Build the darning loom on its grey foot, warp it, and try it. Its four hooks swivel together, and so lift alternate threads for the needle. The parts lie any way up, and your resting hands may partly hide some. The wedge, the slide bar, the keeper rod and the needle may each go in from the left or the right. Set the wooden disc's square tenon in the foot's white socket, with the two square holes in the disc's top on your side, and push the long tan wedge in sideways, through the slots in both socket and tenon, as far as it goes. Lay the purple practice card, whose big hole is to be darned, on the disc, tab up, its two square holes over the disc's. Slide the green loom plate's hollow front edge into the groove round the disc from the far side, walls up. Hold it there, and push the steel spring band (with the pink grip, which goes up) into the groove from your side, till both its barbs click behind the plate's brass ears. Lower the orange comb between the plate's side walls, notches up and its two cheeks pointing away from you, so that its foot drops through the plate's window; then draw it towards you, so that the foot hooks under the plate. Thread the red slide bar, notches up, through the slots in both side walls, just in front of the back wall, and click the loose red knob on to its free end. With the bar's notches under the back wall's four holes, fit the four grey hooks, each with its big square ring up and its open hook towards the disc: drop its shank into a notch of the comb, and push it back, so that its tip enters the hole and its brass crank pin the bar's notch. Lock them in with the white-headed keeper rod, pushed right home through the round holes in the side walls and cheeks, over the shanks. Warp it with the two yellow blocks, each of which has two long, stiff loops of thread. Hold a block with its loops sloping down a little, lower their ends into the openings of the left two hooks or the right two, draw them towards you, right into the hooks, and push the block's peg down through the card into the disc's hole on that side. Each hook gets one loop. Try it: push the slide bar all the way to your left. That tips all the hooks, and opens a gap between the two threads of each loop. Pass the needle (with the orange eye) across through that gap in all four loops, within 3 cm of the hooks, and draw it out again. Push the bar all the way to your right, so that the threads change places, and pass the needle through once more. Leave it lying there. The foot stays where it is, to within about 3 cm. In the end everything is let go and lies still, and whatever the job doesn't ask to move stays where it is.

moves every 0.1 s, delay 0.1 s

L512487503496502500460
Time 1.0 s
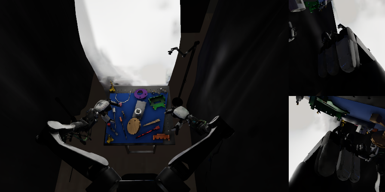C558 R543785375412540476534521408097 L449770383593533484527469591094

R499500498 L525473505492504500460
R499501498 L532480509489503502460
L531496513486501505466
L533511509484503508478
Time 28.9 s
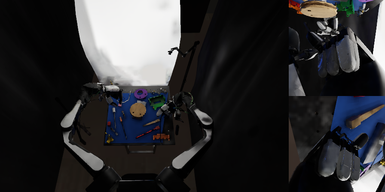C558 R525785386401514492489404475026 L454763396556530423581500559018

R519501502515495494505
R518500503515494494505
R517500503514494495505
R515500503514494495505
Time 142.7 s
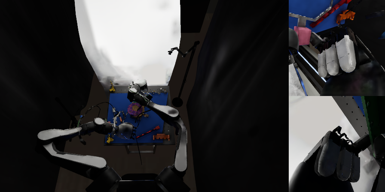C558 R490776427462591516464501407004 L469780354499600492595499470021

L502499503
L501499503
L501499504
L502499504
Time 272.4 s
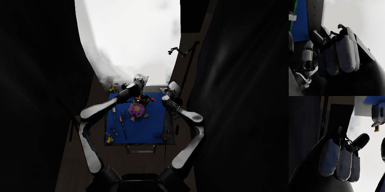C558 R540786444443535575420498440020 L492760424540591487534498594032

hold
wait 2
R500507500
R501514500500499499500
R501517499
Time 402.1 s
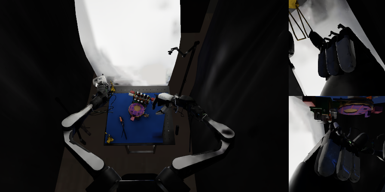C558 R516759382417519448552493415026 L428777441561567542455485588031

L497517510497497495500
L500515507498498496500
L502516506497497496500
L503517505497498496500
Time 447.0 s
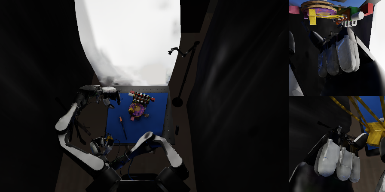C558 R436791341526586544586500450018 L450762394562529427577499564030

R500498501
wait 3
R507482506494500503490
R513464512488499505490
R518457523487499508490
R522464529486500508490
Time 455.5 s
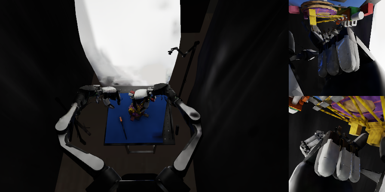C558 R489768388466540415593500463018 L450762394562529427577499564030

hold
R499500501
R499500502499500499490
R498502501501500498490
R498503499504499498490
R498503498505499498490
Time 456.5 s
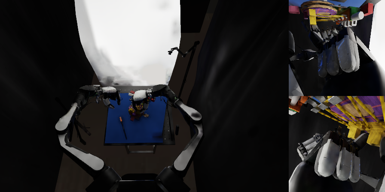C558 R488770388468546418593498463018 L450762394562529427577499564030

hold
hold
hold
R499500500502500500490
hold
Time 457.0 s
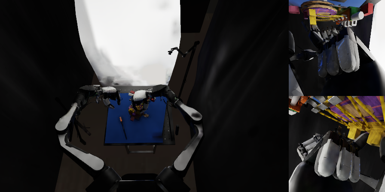C558 R488771387468547418593498463018 L450762394562529427577499564030

R499501498503499499490
R500503498506499498490
R499503498506499499490
R499502497506500499490
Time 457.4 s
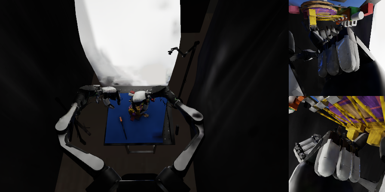C558 R488772386470552420593498464018 L450762394562529427577499564030

R500502499503500499490
R501501499
hold
hold
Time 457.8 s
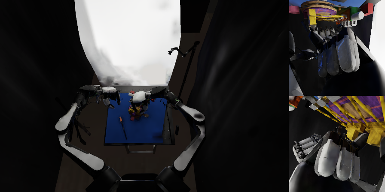C558 R488772386470554421593499463018 L450762394562529427577499564030

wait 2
R500500501501500500517
R500500501501500500517
R500501500501500500514
R500500500500500500509
R500500500500500500507
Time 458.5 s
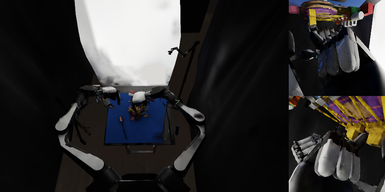C558 R488772386471555422593499464024 L450762394562529427577499564030

R500500501500501500506
R500500500500501500505
R500500500500500500505
R501500500500500500505
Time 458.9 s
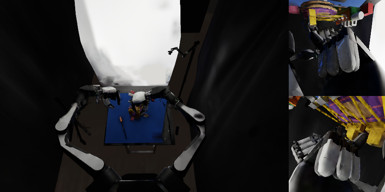C558 R488772386470555422593499464025 L450762394562529427577499564030

R500500500500500500505
R500500500500500500505
R500500501500500500505
R500496500500500500505 L501502499505505503500
R500493499 L502503497509510506500
R500489500 L505516495510512506500
R499485500 L508528493510512505500
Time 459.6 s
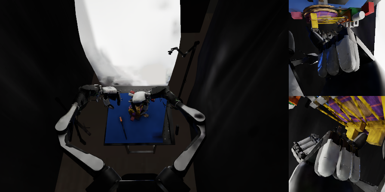C558 R488770386470555422593499464025 L450765394552541425583497556030

R499488500 L506527492505509504500
R500486499 L506527491504508504500
R500483498 L506532492506508504500
R500480499 L506535491505508505500
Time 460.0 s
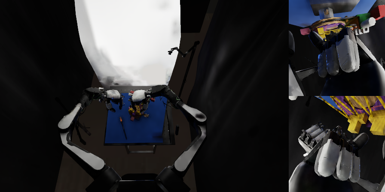C558 R488765386471555422593498464025 L452776391540552424590497544030

R502481505496504501473 L507536490506509505500
R504482510492509500473 L508536489507509505500
R505487513493509499485 L507531489505508504500
R508485515493512500500 L504517492502504502500
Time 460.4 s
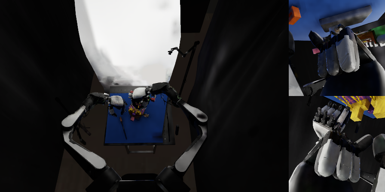C558 R488758387464547420590495457000 L453790387526562426595499533030

R512483514490515500500 L503505497
R517483514491516499500
R521486515492517498500
R523489513491518499500
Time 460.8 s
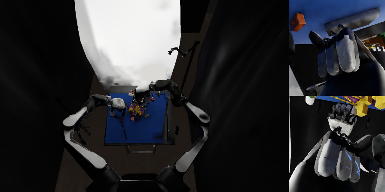C558 R493752392447536423578486440000 L454792386525562426595500532030

R524492511491517499500
R525496509490516499500
R525499508490516499500
R524502508490516499500
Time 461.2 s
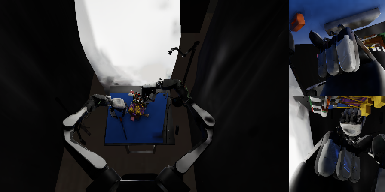C558 R502749395430524433562474426000 L454792386525562426595500532030

R523505507489516499500
R522507507488516500500
R522510506488515499500
R521512507487514499500
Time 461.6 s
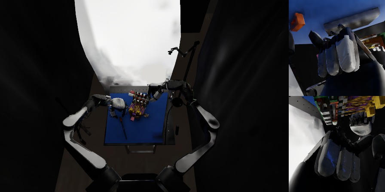C558 R509751397417513446546461420000 L454792386525562426595500532030

R520513507487514500500
R518514507487514500500
R519515507487514500500
R517516507486514501500
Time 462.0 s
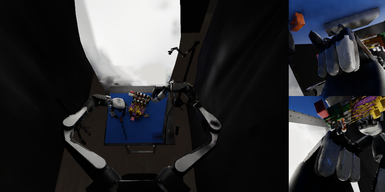C558 R515755399408503461532447422000 L454792386525562426595500532030

R516517507486514501500
R515517507486514501500
R513517507485513501500
R512518507485513501500
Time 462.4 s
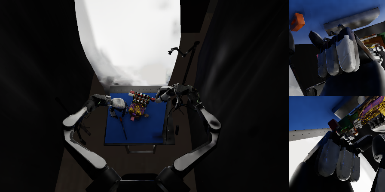C558 R520761402402494480519432429000 L454792386525562426595500532030

R511519507485513501500
R508519506485512501500
R507519506485512501500
R505519506485512501500
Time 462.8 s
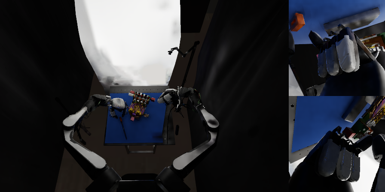C558 R524767405401488502509419442000 L454792386525562426595500532030

R504519505485511502500
R503518505485511502500
R502519505485512502500
R501518505485512501500
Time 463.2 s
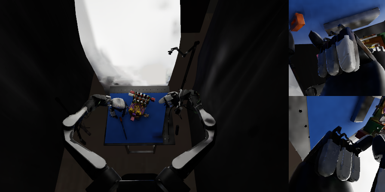C558 R526773408403487522503409459000 L454792386525562426595500532030

R500518505485511501500
R498516505486511502500
R497516505486511502500
R497511501491506501500
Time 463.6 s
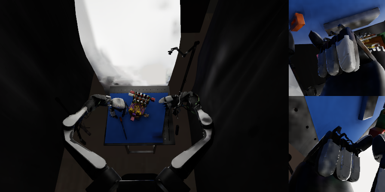C558 R527779410410490542501402479000 L454792386525562426595500532030

R496509501492505500500
R495507503490507501500
R495508502491507501500
R494507501491507500500
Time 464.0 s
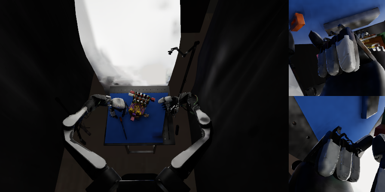C558 R526781412415493552502400490000 L454792386525562426595500532030

R493506501491506500500
R492504501492506500500
R492503500494504500500
R493500498
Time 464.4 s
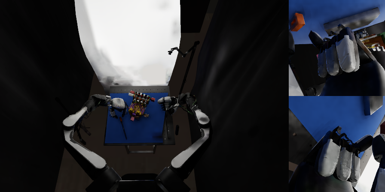C558 R525783413421500561501400501000 L454792386525562426595500532030

R496500499
R497500499
R498500499
hold
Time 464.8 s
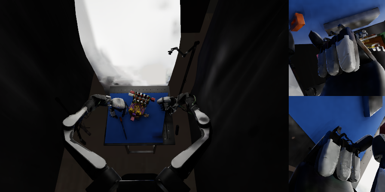C558 R524783413420500560501400502000 L454792386525562426595500532030

hold
R495500501
R492500502
R491500503
R492500504
R492499504
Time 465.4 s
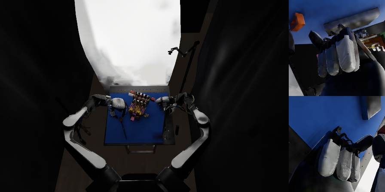C558 R521783413420500560501400502000 L454792386525562426595500532030

R492499503
R494499502
R494500501
R493500501
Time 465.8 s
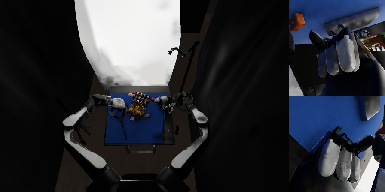C558 R519783414420501560500400502000 L454792386525562426595500532030

R494500502
R495500502
R496500501
R497500500
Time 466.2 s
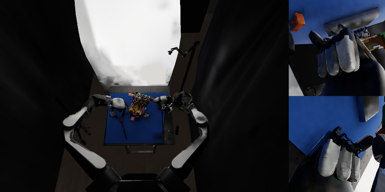C558 R518784415420501559500400502000 L454792386525562426595500532030

R497500500
R498500501
hold
R498500501
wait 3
